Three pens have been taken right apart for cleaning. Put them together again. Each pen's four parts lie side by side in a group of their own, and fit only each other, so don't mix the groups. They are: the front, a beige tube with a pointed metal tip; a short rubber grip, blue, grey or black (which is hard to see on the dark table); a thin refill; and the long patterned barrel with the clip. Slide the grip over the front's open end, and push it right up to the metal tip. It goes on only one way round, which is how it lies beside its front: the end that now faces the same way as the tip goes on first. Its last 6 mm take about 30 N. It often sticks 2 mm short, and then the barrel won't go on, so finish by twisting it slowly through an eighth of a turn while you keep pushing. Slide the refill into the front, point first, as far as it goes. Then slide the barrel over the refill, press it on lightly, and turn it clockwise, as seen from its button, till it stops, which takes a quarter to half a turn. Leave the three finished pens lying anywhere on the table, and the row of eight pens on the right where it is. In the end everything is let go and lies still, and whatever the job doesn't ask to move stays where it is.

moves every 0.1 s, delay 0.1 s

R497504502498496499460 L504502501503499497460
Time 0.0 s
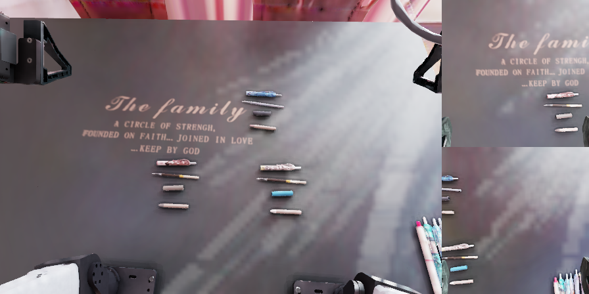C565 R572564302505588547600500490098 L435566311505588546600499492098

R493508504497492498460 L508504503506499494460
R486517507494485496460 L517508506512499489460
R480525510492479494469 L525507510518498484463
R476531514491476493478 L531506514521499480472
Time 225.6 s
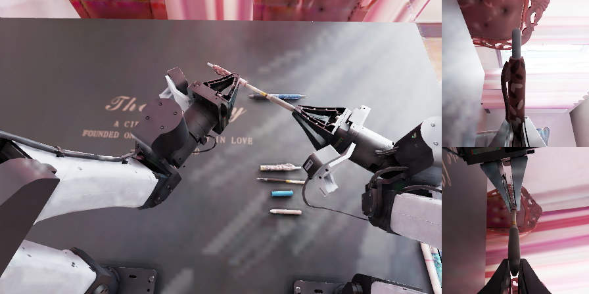C565 R531596311419501558508401513009 L506597331559501581500400501009

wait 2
L499500501
L498500502
L500500501
L502500499
L504500498
L504500497
L506499495
L508499494
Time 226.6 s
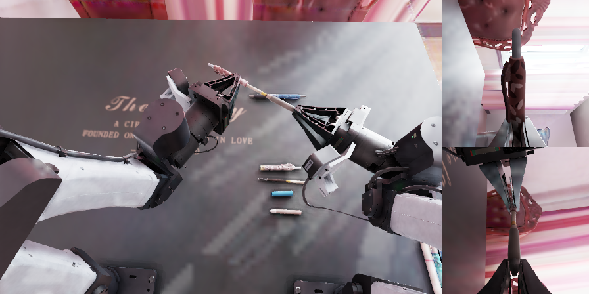C565 R531596311419501559508401513009 L506597331558501581500400501009

L511499492
L513499491500499500492
L513500491
L511500492
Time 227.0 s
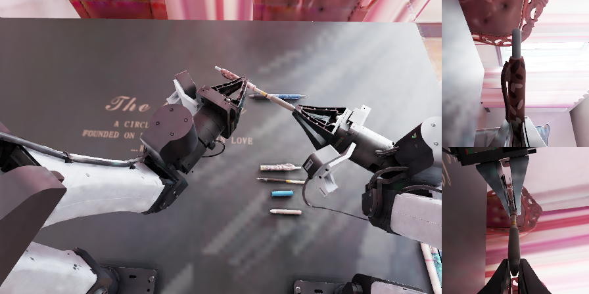C565 R531596311419501559508401513009 L510597328559501581500400501009

L507501495
L505500496
L505500496
L506500496
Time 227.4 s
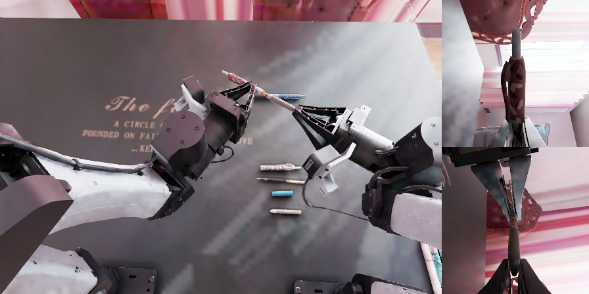C565 R531596311419501559508401513009 L513597326558501581500400501009

L504501497
L504501498
L504501497
L504500498
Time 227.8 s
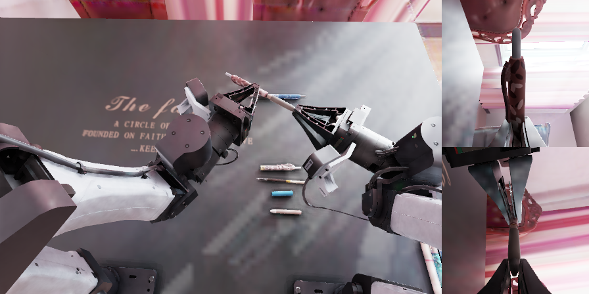C565 R531596311419501559508401513009 L515597325558501582500400500009

L502500499
hold
hold
hold
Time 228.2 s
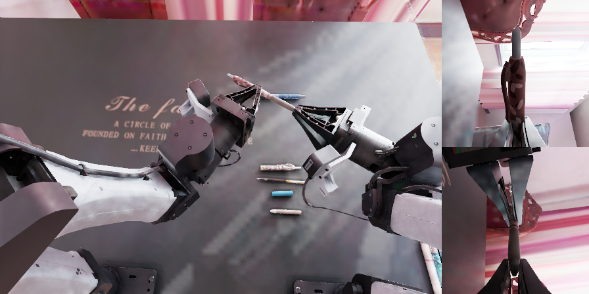C565 R531596311419501559508401513009 L516597324558500582500400500009

L505501497500501501492
L508501494500502501492
L510501492500504501492
L509501493499504501492
L511501492499505500492
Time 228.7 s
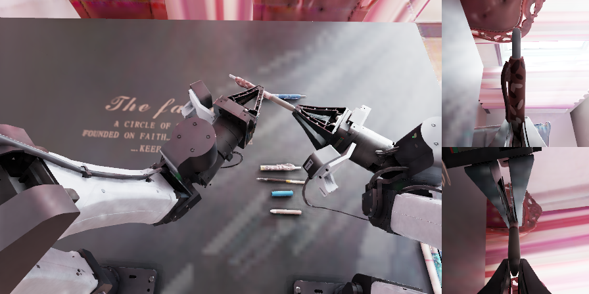C565 R531596311419501559508401513009 L517597324558500582501400500009

L512500491500506500492
L511500491500506500492
L511500491500506500492
R500500500494500504491 L511500491500506500492
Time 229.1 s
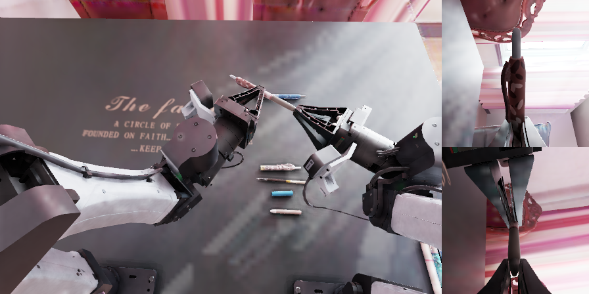C565 R531596311419501559508401513009 L517597324558501582501400500009

R500500500489500508491 L511500491500506501492
R500500500481500514491 L511500491500506501492
R500500500476500517491 L511500492500506501492
R500500500473500520491 L510500492500506501492
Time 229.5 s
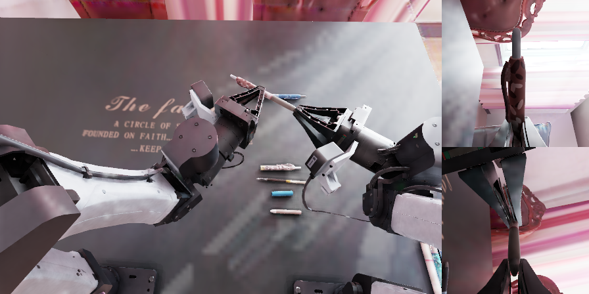C565 R531596311419501559515404522009 L517597324558501582501400500009

R500501500471500521491 L510500492500506501492
R499501500470500522491 L509500493500506501492
R499500500469500522491 L509500493500506501492
R499500500469500522491 L508500493500506501492
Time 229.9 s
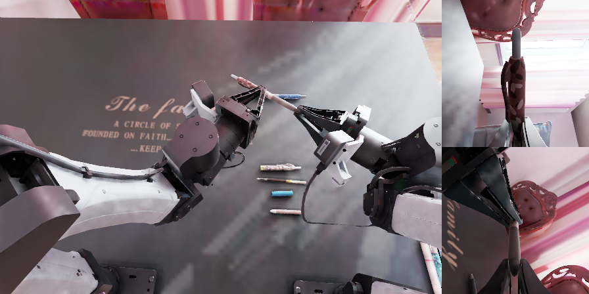C565 R531596311419501559530415543009 L517597324558501581501400500009

R498500501469500522491 L508499493500506501492
R498500501469500523491 L508499494500506501492
R498500501469500523491 L508499494500506501492
R498500501469500523491 L508498494500506500492
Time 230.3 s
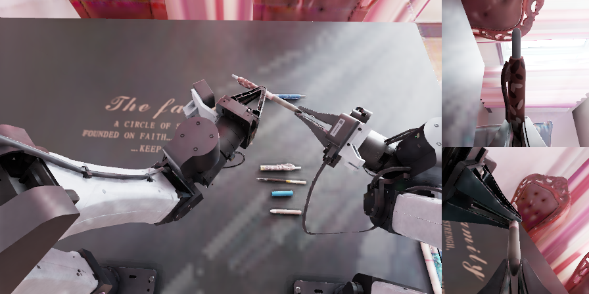C565 R532596311419501559547442566009 L518597324558501581502400500009

R497499500470500522491 L507498494500506500492
R497499500470500522491 L507498494501506500492
R497499500470500522491 L507498494501506500492
R497499500470500522491 L508498494501506500492
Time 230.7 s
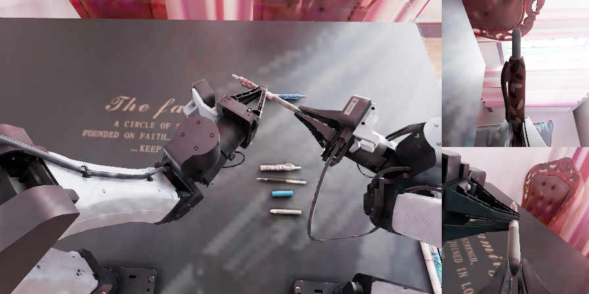C565 R532597311419501559556473578009 L518597324559502581502400500009

R497499500470500522491 L508498494501506500492
R497499500468500524491 L508498494500506500492
R497499500465500525491 L508498494500507500492
R497500500464499526491 L507499494500507500492
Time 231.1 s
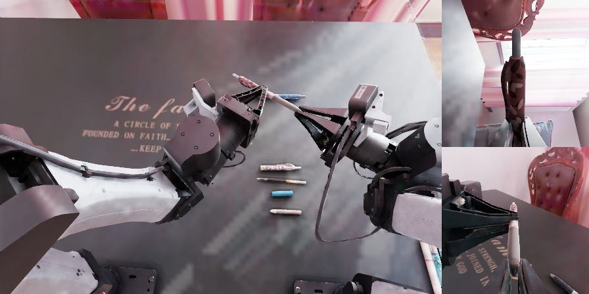C565 R532596311419500559559501581009 L518597324559502581502400500009

R497500500464499526491 L507499494500507500492
R497500500463499526491 L507499494500507500492
R496500500464499526491 L507499494500507500492
R496500500472499520491 L507500494500506500492
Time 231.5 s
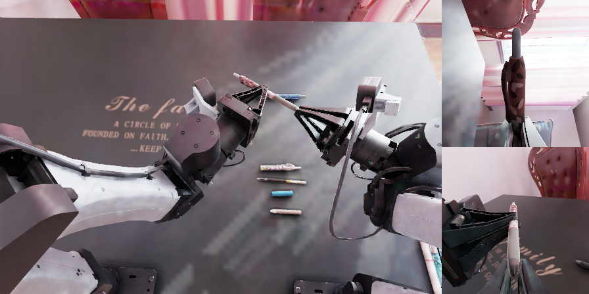C565 R532596311419500559556536575009 L518597324560502580502400500009

R496500500480499514491 L506499494501506500492
R496500500487499509491 L506499494501505500492
R496500499490499507491 L506499494501505500492
R496500499492499505491 L506499494501505500492
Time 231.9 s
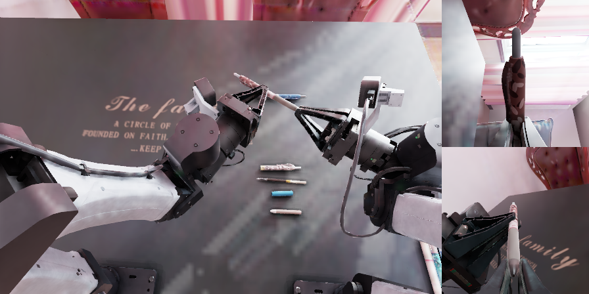C565 R532596311420501559551551569009 L518597324560502580502400501009

R496500499493499505491 L506499494501505500492
R496500500495499503491 L506499494501505500492
R496500500497499502491 L506499494501505500492
R497500500 L506499494501505500492
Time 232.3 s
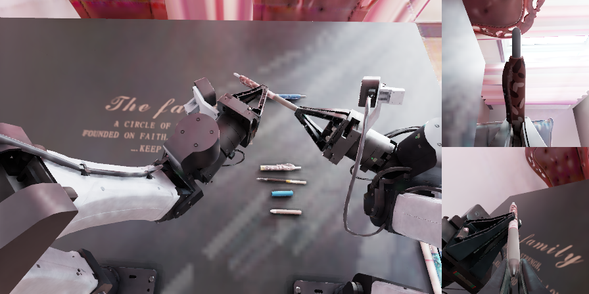C565 R532596311420501559549557566009 L518597324560502580502400501009

R497500500 L506499494501505499492
R497500500 L506499494501505500492
R497500500 L506499494501505500492
R497500500 L506499494501505500492
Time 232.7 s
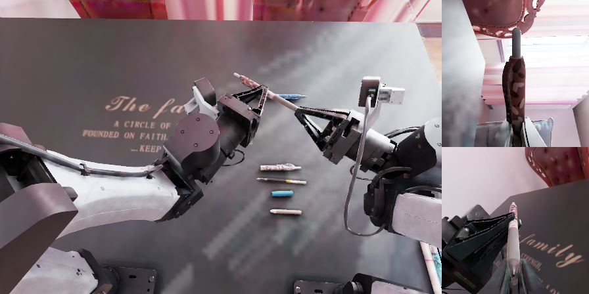C565 R532596311420501559549557566009 L518597324560502580502400501009

R497500500488499509491 L506499494501505499492
R497500500477499517491 L506499494501505499492
R497500500468499523491 L507500495500505499492
R497500500463499527491 L507500495500506499492
R497500500461499529491 L507500495500506499492
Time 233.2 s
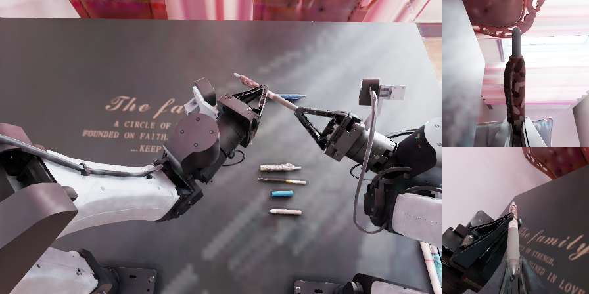C565 R532596311419501559540575553009 L518597324560502580502400501009

R497500500459499530491 L507500495500505499492
R497500500459499530491 L507500495500505499492
R496500499459499530491 L506501495500505499492
R497500500458499530491 L506501495500505499492
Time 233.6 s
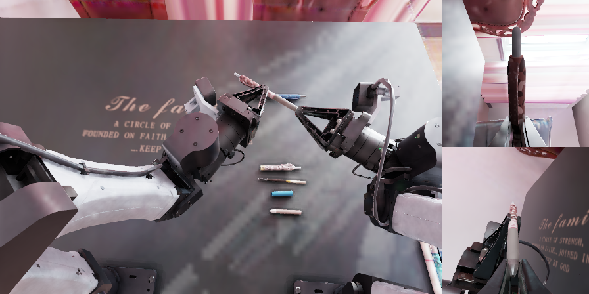C565 R532596311419501559520595526009 L519597324561502579502400501009

R497500500458500530491 L506501495500505498492
R497500500458500530491 L506502495500504498492
R497500500458500530491 L506502495500504498492
R497500500469500522491 L506501495500504498492
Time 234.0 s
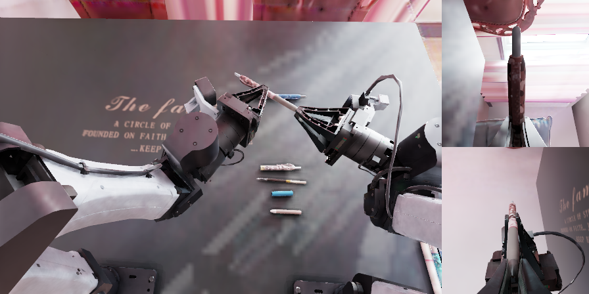C565 R532596311419501559489598483009 L519597324561502579502400502009

R497500500480500515491 L506501495500504498492
R497500500489500508491 L506500495501504498492
R497500500494500504491 L506500495501504499492
R497500500497500502491 L506500495501504499492
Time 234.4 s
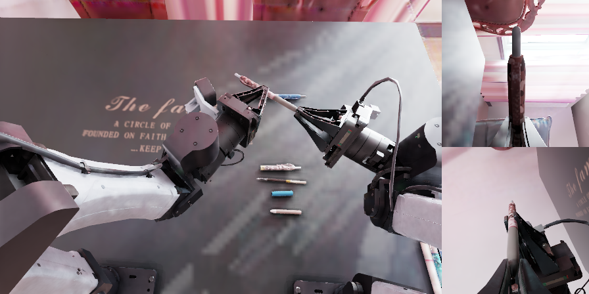C565 R532596311419501559475590465009 L519597324562502579501400502009

R497500500 L506500495501504499492
R497500500 L505500495501504499492
R497500500 L506500495501504499492
R497500500 L506500495501504499492
